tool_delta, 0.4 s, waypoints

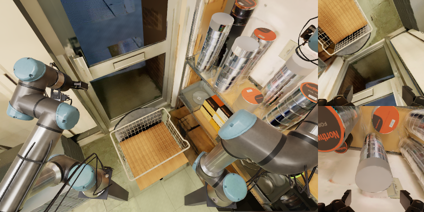R 694 465 600, 42 85 31, -60 0 80, 87. L -387 652 512, 1 88 47, -100 0 3, 88. Camera 966, 2 84 54, 100 -2 0

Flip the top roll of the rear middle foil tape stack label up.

R434497599503518507500
